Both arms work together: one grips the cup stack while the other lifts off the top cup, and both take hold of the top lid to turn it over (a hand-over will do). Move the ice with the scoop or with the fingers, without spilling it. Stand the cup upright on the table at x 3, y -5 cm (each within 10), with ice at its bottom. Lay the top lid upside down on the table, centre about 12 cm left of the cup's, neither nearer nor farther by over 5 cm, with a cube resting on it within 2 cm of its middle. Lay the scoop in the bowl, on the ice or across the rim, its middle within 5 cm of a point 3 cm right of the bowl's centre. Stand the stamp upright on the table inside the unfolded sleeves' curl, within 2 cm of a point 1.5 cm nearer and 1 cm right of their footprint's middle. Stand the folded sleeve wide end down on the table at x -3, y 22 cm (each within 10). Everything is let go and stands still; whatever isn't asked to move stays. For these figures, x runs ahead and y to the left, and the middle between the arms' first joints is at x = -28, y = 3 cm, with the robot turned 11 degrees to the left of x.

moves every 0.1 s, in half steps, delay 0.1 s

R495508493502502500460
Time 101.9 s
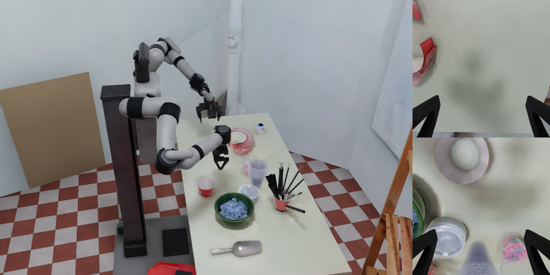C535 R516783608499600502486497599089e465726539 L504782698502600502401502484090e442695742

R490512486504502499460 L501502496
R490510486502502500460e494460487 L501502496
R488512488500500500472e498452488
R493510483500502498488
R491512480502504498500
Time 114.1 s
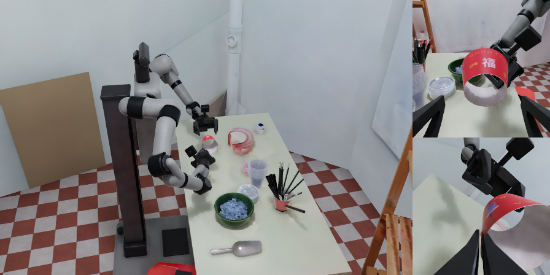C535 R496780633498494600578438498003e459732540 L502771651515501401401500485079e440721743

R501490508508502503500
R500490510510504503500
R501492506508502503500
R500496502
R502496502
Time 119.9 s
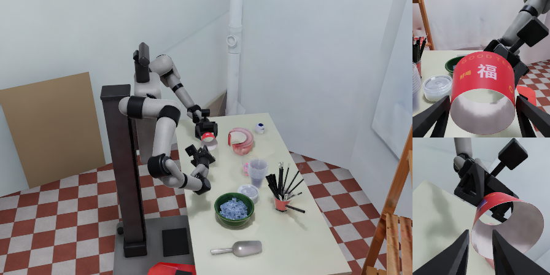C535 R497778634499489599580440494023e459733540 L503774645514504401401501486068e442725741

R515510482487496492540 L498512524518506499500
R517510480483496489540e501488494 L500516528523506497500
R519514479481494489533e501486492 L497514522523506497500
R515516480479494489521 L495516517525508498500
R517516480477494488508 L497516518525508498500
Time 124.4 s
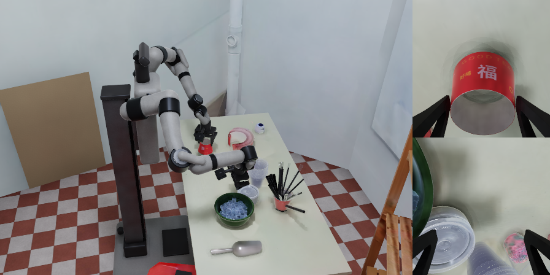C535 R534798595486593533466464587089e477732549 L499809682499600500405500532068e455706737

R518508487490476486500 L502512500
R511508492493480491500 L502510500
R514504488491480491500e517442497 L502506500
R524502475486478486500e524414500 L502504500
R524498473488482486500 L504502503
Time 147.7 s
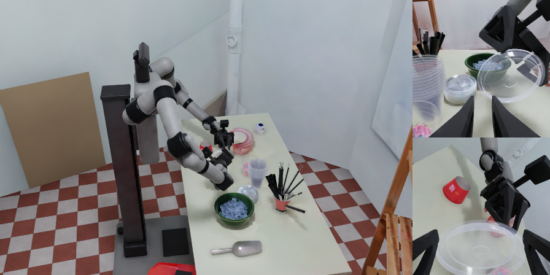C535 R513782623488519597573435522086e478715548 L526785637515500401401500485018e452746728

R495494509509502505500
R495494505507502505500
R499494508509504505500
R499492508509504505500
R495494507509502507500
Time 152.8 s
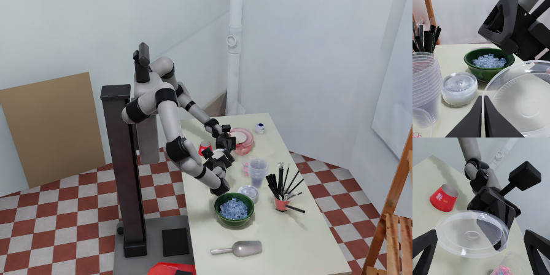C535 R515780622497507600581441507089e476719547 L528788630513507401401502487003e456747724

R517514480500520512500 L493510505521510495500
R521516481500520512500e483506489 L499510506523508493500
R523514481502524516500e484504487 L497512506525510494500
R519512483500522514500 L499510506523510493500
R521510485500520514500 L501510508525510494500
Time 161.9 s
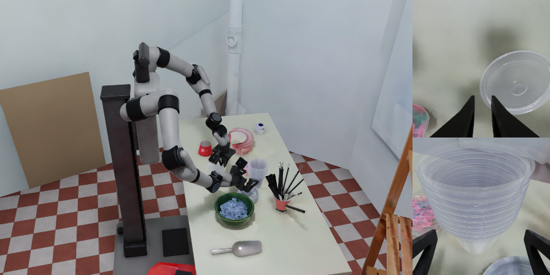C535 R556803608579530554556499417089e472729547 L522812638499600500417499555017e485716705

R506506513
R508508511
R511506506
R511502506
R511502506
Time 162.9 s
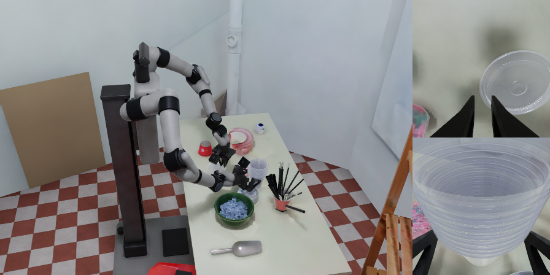C535 R559805612578530554557501418089e473733549 L522812638499600500417499555017e485716705

R509502505e494514501
R505504509
R504504511
R507498507500500498495
R506498503500500498495
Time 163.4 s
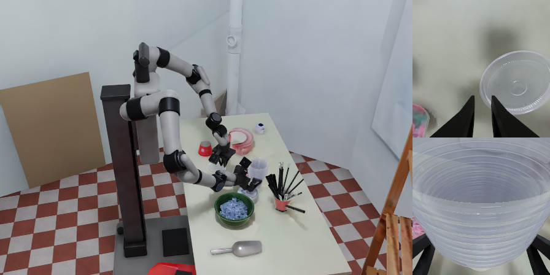C535 R560806613578530555557501418088e472735550 L522812638499600500417499555017e485716705

R504500499500500500494
R504500499500500500494
R504500499500500500494
R504500499500500500494
R504500499500500500494
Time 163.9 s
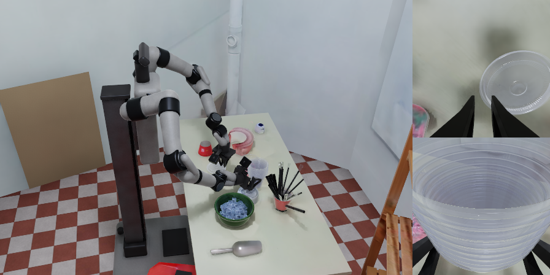C535 R560806614578530555557500418076e472735550 L522812638499600500417499555017e485716705

R504498499500500500494
R504500499500500500494
R504500499500502500494
R504500499500502500494
R504498499500500498494
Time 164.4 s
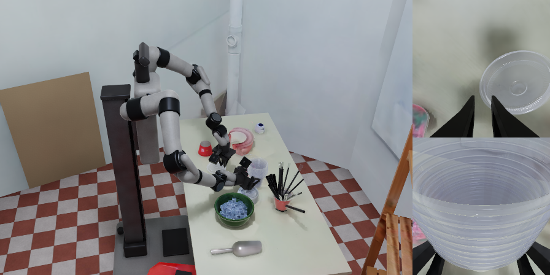C535 R560806614578530555558500418065e472735550 L522812638499600500417499555017e485716705

R502498498500500498494
R504498499500502500495
R504498499500502500495
R502498500500500500507
hold
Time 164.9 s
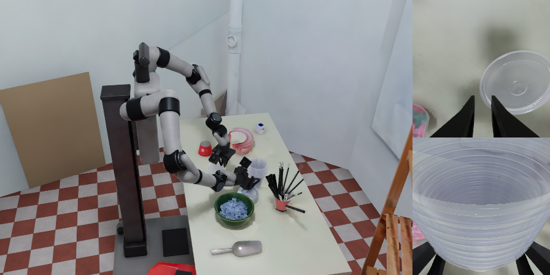C535 R560806614578530555557500418064e473735550 L522812638499600500417499555017e485716705

hold
hold
L504486501
L506472499
L519450495499506496500
L527438494497512495500
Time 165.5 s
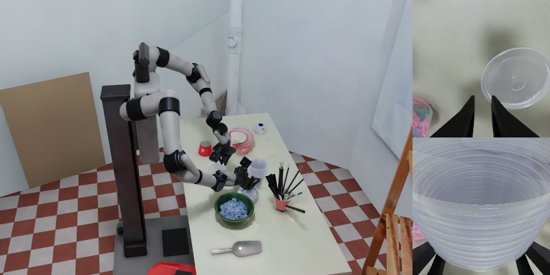C535 R560806614578530555557500418064e473735550 L523808638500600500417500556017e485714706

L540438490495522495500
L546446489493528493500
L549456487491532491500
L556462494492532489500
L557462495492532489500
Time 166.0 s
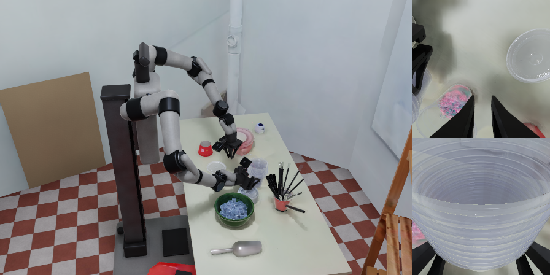C535 R560806614578530555557500418064e473735550 L532793633503600491432508573017e485706707

L556460488492534489500
L561460483492530489500
L564460477493526491500
L553468472495516493500
L540480476499508496500
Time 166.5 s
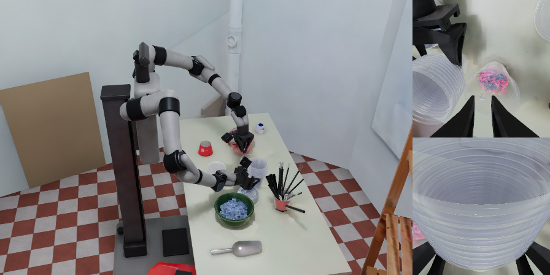C535 R560806614578530555557500418064e473735550 L547783630508598483452519586017e487704704

L529488480500506498500
L524492486
L518494489
L509500493
L509500493
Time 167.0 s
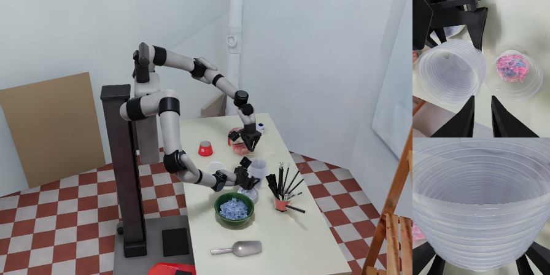C535 R560806614578530555557500418064e473735550 L554779627509598482455520587017e489704698

L509500495
L511498494
L509500493
L509500493
L509500493
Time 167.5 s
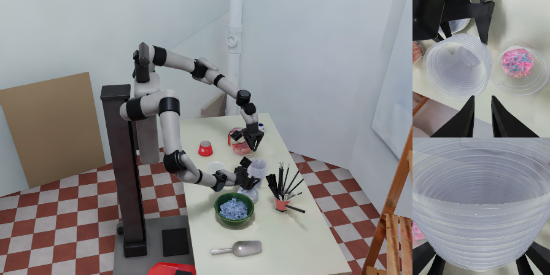C535 R560806614578530555557500418064e473735550 L557777625510598482455520587017e490704696

L505502497
L500506498
L498508500
L498508500
L498508500
L498508500
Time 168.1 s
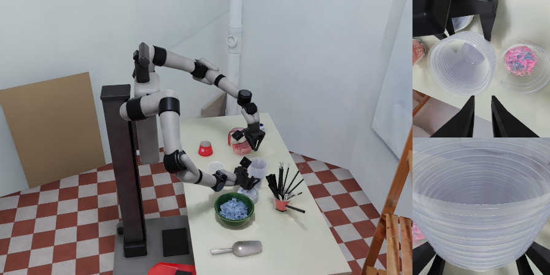C535 R560806614578530555557500418064e473735550 L558776625510598482455520587017e491704694

L498506500
hold
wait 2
L496518499
L494530499
L492534497
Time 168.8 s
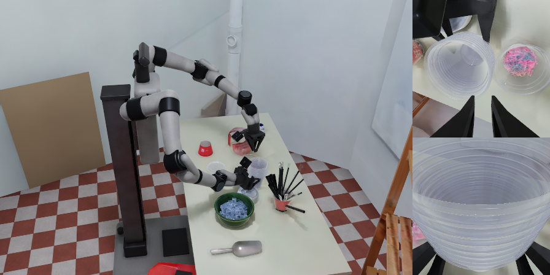C535 R560806614578530555557500418064e473735550 L558779625510598483456519588017e491705694

L497528495
L501514496
L501510494
L503512494
L503514494
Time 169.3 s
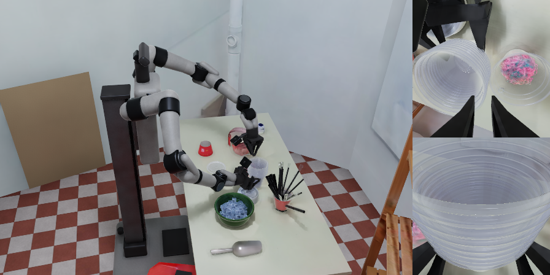C535 R560806614578530555557500418064e473735550 L557784625509598483456519588017e491708693

L501514496
L501512496
L501512494
L503510494
L501506496498502500495
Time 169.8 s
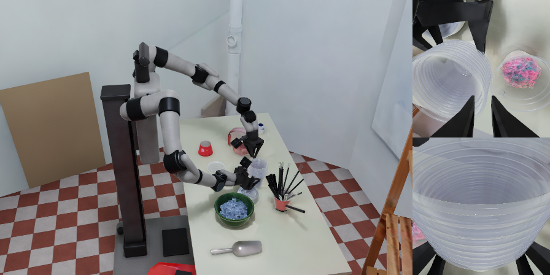C535 R560806614578530555557500418064e473735550 L557787624509598484456519588017e491709692

L501500496496502499495
L503498496496500499493
L502500498498500498495
L500500498498500498495
L502498498498498500495
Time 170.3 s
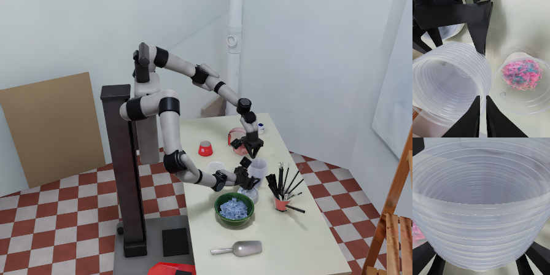C535 R560806614578530555557500418064e473735550 L557788624509598483457519588005e491710692

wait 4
L500498500500500500506
hold
hold
hold
L500494498
L500492498
L500478498
L500466500
L500440500
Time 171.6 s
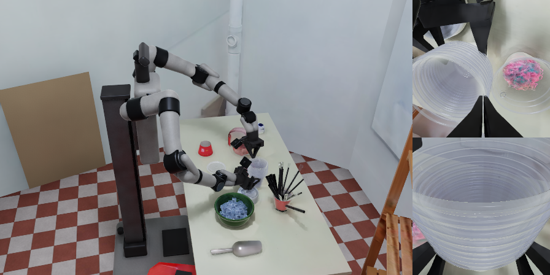C535 R560806614578530555557500418064e473735550 L557787624509598482456520588002e491709692

L502422500
L506412501
L506412503
L503432505
L503452505
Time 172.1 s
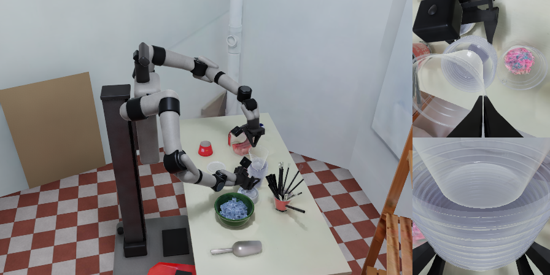C535 R560806614578530555558500418064e473735550 L557769623508598482456520588002e491701695

L501478504
L502490502
L500494500
L500496500
L500494500
L500494502
L500496502
L502496502
L502496500
L502496500
L500494500
L500494500
L502496500
R500500500500500500521 L502496500500500498504
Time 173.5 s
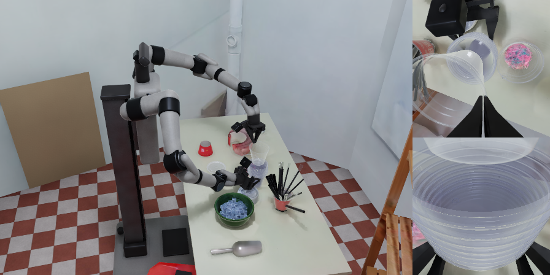C535 R560806614578530555558500418064e473735550 L557765624509598482456520588002e490698696

R500500500500500498521 L500496500
R500500500500500500512 L500496500
L502494502
L504494503
L504496503
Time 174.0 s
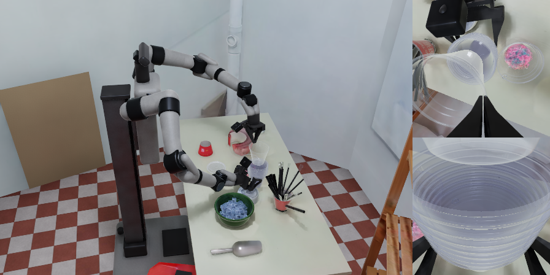C535 R560806614578530555558500418083e473735550 L557765624509598482456520588002e490698696

L502496500
R495498495 L499496504
R489496492 L497494508
R482492487 L494494511
R476492484 L492496513
R472492482 L490496515
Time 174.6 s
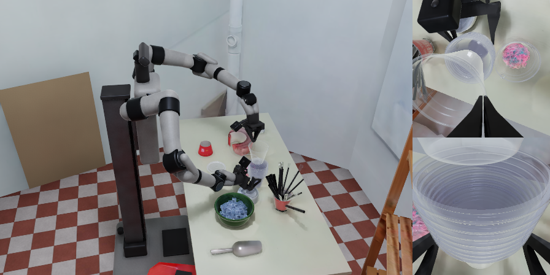C535 R559805612578530555558500419083e472734549 L556764625509598483456520588002e489698698

R482496485 L493496509
R486492486 L489494508
R484486483 L478494509
R481484481e483484481 L474494510
R485482477e483482481 L478496513
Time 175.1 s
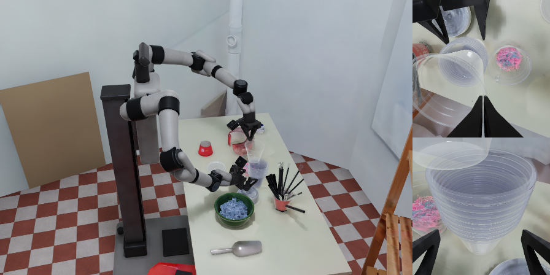C535 R554802609577530556558500419083e470729545 L551764627509598483457519588002e488696702

R487488482 L482496511
R489492482500502500494 L480496509
R490484484502502500494 L476494509
R492480485502502500488 L472494508
R491482482500500502488 L474494510
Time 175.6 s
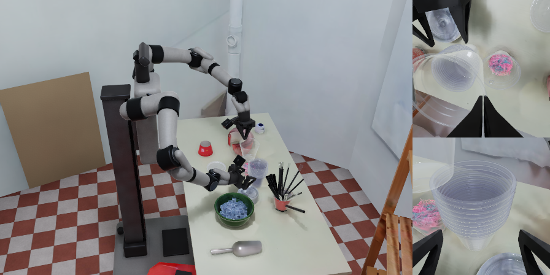C535 R552797605578529555558500418075e467725542 L545764629509598483457519588002e485694706

R492482485500500500488 L474496510
R494482487500500500488 L478496509
R494482489500500500488 L476496509
R494480487500500500488 L476494509
R496482489502500500488 L479496505
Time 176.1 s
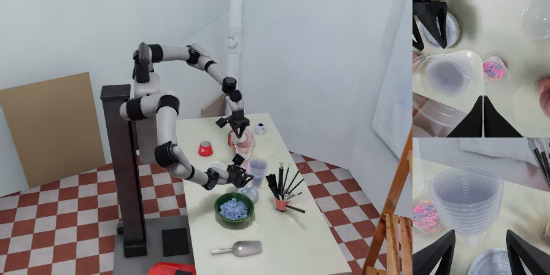C535 R551793601579530554557499418049e466720540 L539764631509598483456519588002e482692711

R495492495502500502488 L484504502
R494500501500500502488 L482512497
R495502503500498500490 L483514495
R498502502500498500495 L483514495
L481516495
